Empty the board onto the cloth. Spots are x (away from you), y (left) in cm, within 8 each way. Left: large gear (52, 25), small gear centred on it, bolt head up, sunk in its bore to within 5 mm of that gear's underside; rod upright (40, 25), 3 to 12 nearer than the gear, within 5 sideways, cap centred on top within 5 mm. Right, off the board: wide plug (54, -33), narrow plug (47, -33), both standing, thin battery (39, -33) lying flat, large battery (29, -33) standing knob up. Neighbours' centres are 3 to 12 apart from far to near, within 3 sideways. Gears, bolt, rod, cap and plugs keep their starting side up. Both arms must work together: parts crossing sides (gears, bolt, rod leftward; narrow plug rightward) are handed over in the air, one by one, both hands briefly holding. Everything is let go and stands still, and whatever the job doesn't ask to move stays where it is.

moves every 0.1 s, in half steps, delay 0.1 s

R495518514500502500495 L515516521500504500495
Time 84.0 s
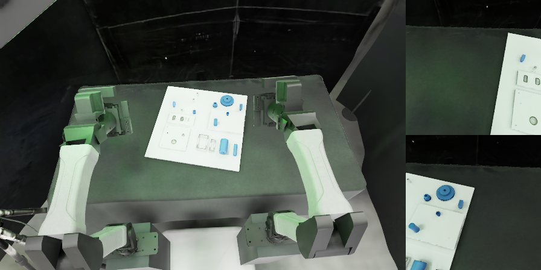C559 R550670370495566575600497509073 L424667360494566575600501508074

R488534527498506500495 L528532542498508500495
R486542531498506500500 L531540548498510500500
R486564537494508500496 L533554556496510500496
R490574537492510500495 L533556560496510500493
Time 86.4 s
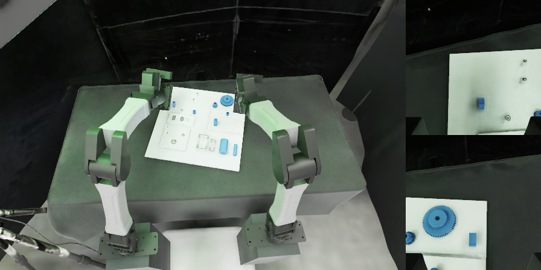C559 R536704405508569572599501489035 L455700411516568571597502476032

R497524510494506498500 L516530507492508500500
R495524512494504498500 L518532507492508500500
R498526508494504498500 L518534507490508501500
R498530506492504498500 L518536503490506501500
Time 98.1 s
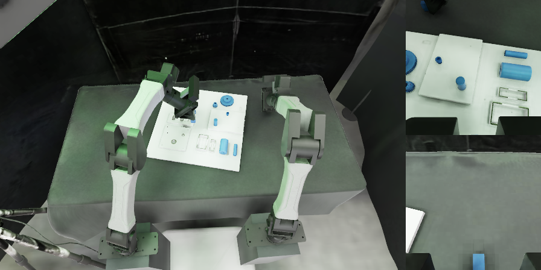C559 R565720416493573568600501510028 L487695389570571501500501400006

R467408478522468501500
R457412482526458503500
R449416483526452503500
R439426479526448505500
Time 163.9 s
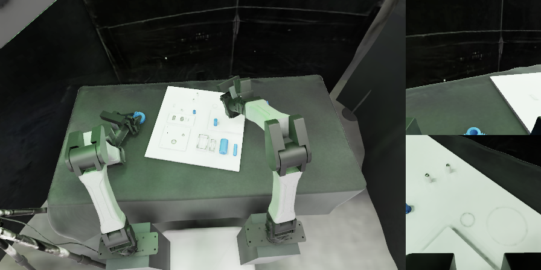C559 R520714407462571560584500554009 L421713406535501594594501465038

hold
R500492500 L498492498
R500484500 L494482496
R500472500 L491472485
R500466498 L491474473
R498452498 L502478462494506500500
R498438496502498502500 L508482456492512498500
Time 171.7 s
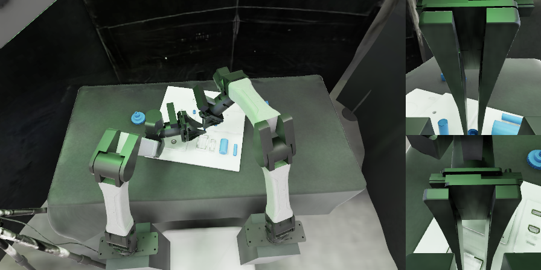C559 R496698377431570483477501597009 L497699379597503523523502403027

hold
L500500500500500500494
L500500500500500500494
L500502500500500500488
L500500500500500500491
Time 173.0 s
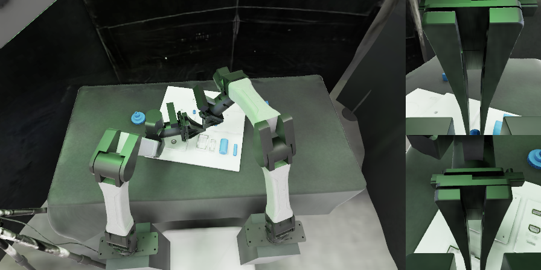C559 R496698377431570483477501597009 L497699379597503524524502403010

R500500500502500502517
R500500500502500502517
R500500500500500502512
hold
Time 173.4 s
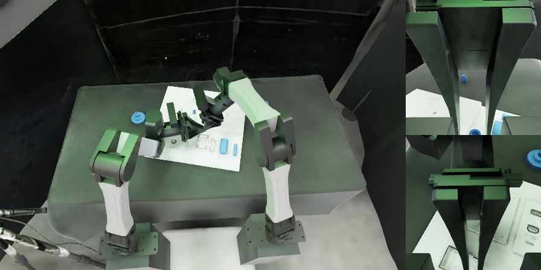C559 R496698378431570483477500597027 L498699379597503523523502403010

R500500494
R500500494
R500500494
R500500494
R512490499 L474502499498496500500
R526480503 L448502499500492500500
R515478511500506504500 L424502500500482500500
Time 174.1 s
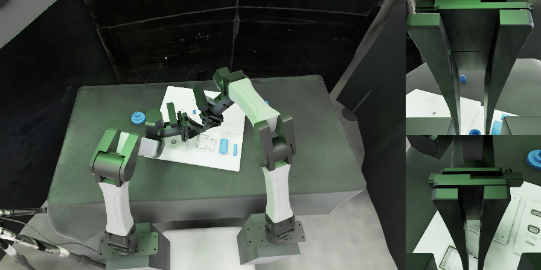C559 R496698377431570482476501597026 L496699379597503523523502403010

R497478520499510510500 L406500503500474500500
R483484521499510512500 L418486505504474500500
R453490525499514516500 L421470512510472499500
R432498530499520520500 L419466516512468501500
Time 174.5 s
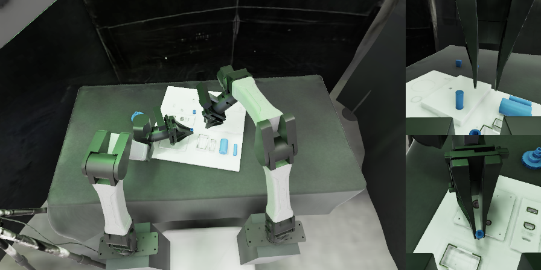C559 R497696379428567485481501598026 L482703380594505535535497406010

R420504530499520522500 L417472515512466501500
R412510529499522524500 L409476517510464501500
R410502535501524526500 L409478519510462501500
R416496541503526526500 L411478517508464500500
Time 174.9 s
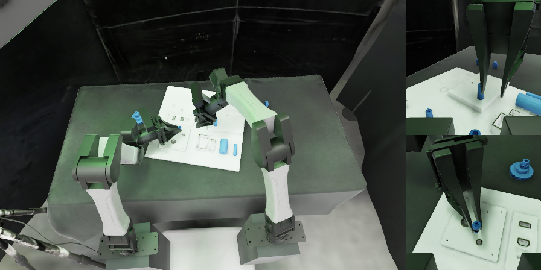C559 R485700381421561490490503599026 L469703382587505549550498413010

R415490545504526528500 L411476517508462500500
R413486547506528530500 L409474517510462501500
R415486543506526528500 L413474515508464500500
R413486543506526528500 L409476515508462500500
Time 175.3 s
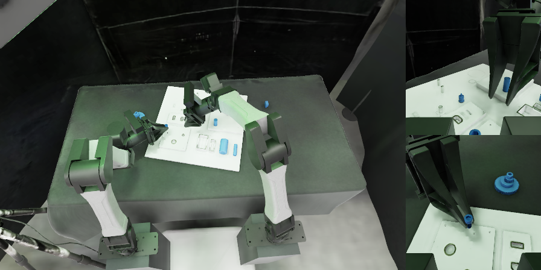C559 R473703385414552500501503600026 L455702384577505564564499423010

R411486547508528529500 L407476517508462500500
R419494550507530526500 L411478513508464500500
R419508550505530524500 L407478513508462500500
R419518550503532524500 L407480513506462502500
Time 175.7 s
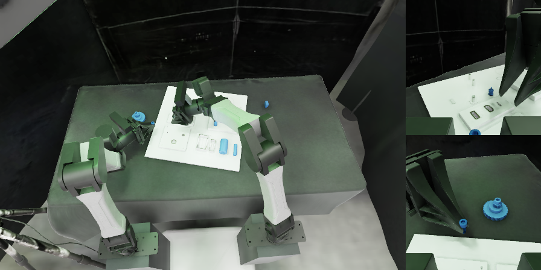C559 R461700389409540510511499599026 L441702387565505576576499435010

R425522546503530522500 L411480511506462502500
R430520540503528522500 L415484511506464502500
R440512539503526520500 L425488508506468502500
R450508537505524518500 L436490506506472502500
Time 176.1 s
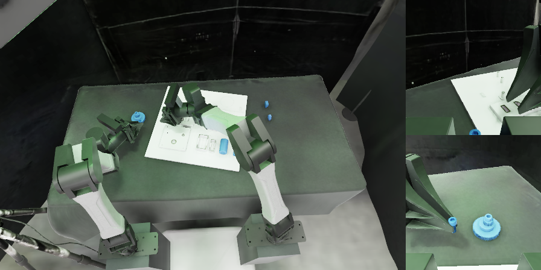C559 R449704393407531520521500598026 L428702389551505586586500449010

R458506534503522516500 L446494505506476500500
R464504530503520514500 L454496503504480500500
R472504527503516510500 L464500502504484500500
R477502523504514508500 L470502502502486500500
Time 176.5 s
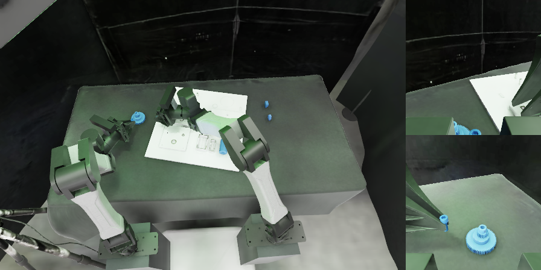C559 R444705395407525528529500596026 L422702390544504590590501456010

R479502523502512508500 L472502502502486500500
R477502521502510508500 L472502502502486500500
R477502521502510508500 L468500502502486500500
R475502519504510508500 L468500502502486500500
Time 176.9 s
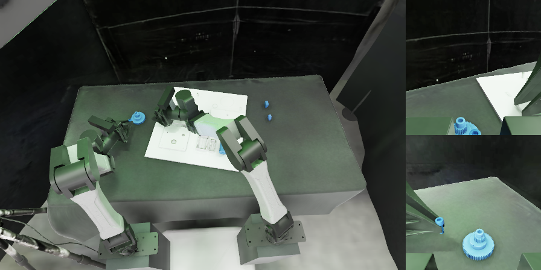C559 R442706396408523531532500595026 L419703390541504591591501459010

R477498519504508506500 L472500502502488500500
R481496517504506506500 L480496503504490500500
R487496517502506504500 L484496501504492500500
R491496516502506504500 L486492501504494500500
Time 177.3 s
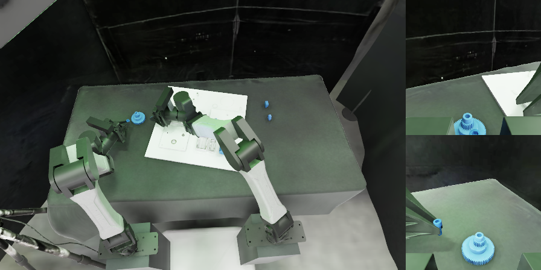C559 R440706397408522532533500594026 L417704390538504592592501462010

R491498514502506504500 L488492501504494500500
R491500514 L488492501504494500500
R493500510 L490494501502494500500
R496500506 L492496500
